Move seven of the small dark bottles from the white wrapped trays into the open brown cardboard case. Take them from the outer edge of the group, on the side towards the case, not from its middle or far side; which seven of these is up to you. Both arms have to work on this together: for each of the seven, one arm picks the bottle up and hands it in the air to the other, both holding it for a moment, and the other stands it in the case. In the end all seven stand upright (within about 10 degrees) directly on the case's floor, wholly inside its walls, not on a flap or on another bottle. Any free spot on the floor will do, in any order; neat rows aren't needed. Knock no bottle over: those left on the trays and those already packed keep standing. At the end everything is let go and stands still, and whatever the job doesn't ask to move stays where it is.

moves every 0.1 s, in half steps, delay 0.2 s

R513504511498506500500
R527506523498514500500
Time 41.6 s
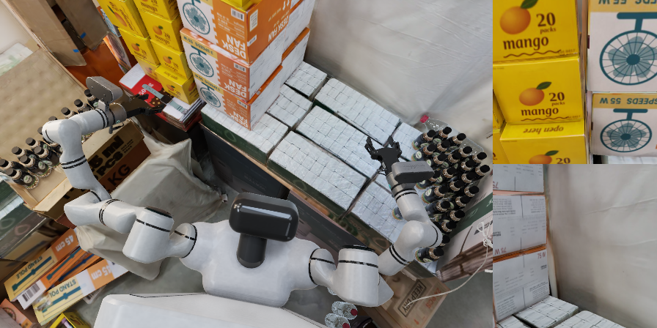C567 R605711362494529596600501506064e587727258 L423710396546558567583499444065e395698304

R538508534496522498500
R545512541494526499500
R547510543496530498500
R551514541494534501500e489500544
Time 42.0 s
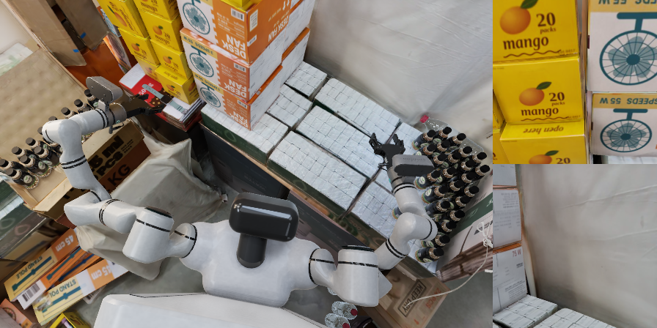C567 R611713367505532595600501494064e586727262 L423710396546558567583499444065e395698304

R546516537494534501500e487500542
R548514531494536499500
R537516524494536501500
R526518519494534503500
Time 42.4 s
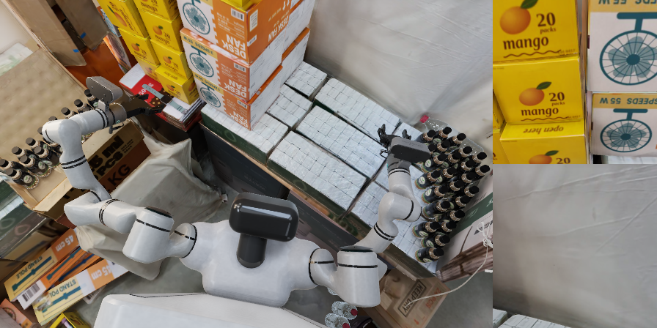C567 R622717374529537589595501469064e583727271 L423710396546558567583499444065e395698304

R523522507492532505500e630442471
R508514503496520500500e738370431
R540524479489530491500e748296470
R554542458485544492500e675282533
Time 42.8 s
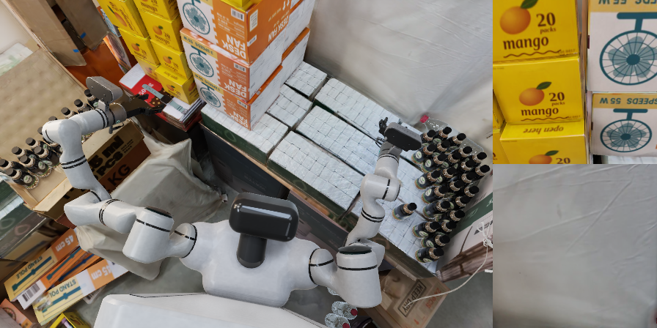C567 R624718380543539581587507451064e586722279 L423710396546558567583499444065e395698304

R561532451487552489500e585342573
R560508445493556489500e518408587
R524492463497542492500
R490510469496534502500
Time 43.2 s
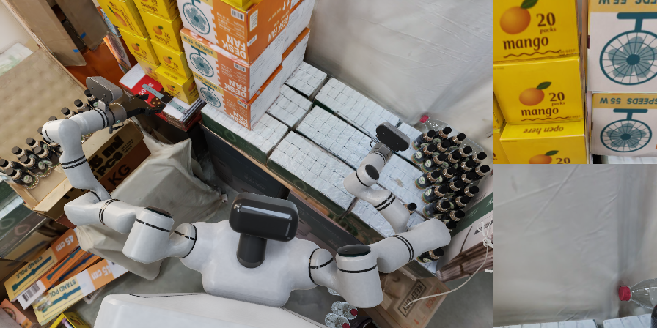C567 R629727374563545563570503429064e612697283 L423710396546558567583499444065e395698304

R484520464496536504500
R482516462498536504500e455494561
R479516460496536504500e456490555
R481512458496536504500
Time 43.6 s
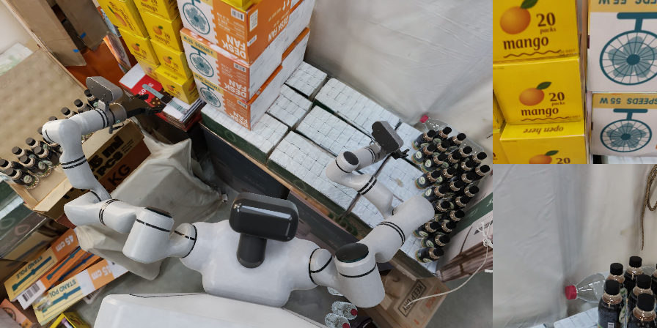C567 R630728365578546542547501412064e604696297 L423710396546558567583499444065e395698304

R479514458496536504500
R479516456498536504500
R477514454499536506500e468472538
R477512452499536506500e481432544
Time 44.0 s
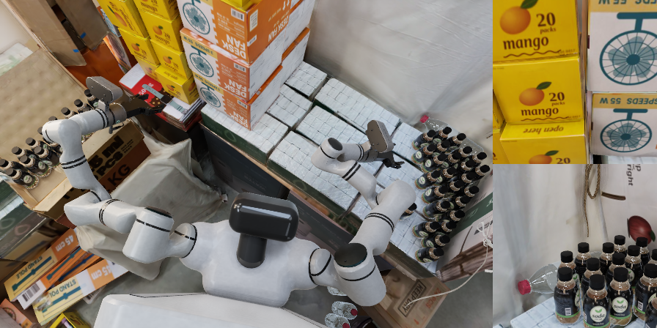C567 R627731357585549521524501403064e596695305 L423710396546558567583499444065e395698304

R483504454496536504500
R483504454498536504500
R481506452500536504500
R478506450498536504500
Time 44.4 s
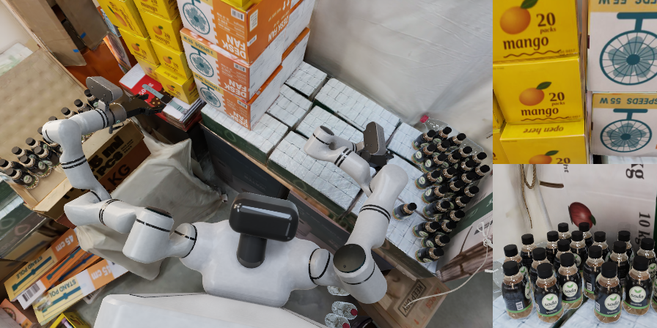C567 R622734346585553494493501400064e589687314 L423710396546558567583499444065e395698304

R481506456500532504500
R485504472500520504500
R487504477498516502500
R489502475500518502500
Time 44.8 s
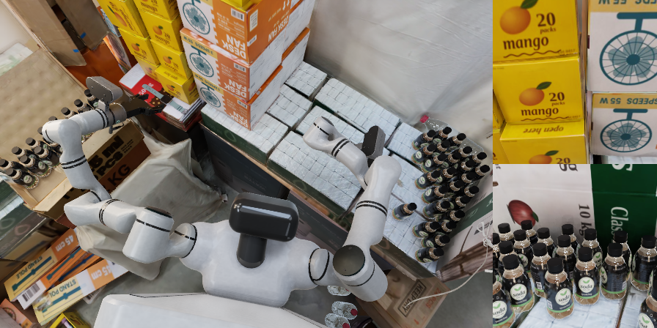C567 R619736336579555475469501405064e585682317 L423710396546558567583499444065e395698304

R489504477500516502500e495482507
R494502483500512502500
R493502489500510502500
R494502487500510502500
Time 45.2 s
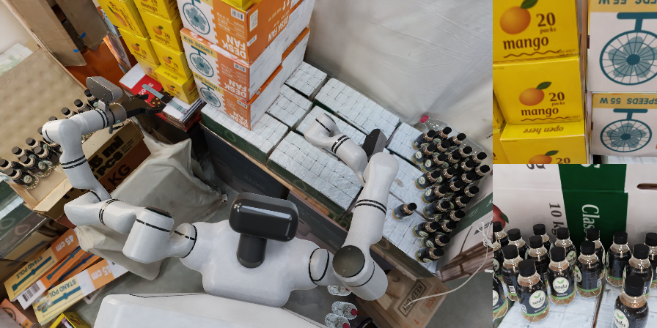C567 R617737331575556465458500409064e584680318 L423710396546558567583499444065e395698304

R492502487500510502500e496482504
R492502485500510502500e496478504
R493500493502508502500
R498500496
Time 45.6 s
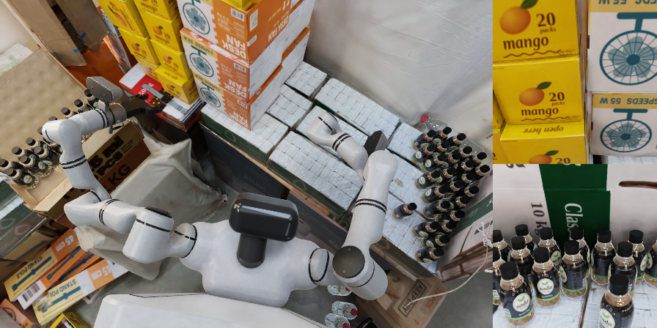C567 R615737328572557460452500413064e583678319 L423710396546558567583499444065e395698304

hold
hold
hold
R509508493
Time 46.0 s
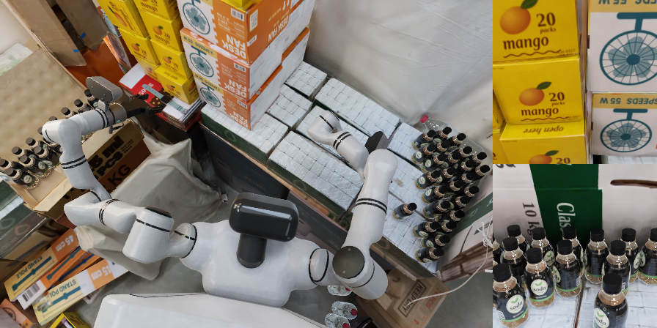C567 R615737327571557459449500414064e584677319 L423710396546558567583499444065e395698304

R521514486
R534522478
R542528475e534492484
R545532471e534490484
R545532471
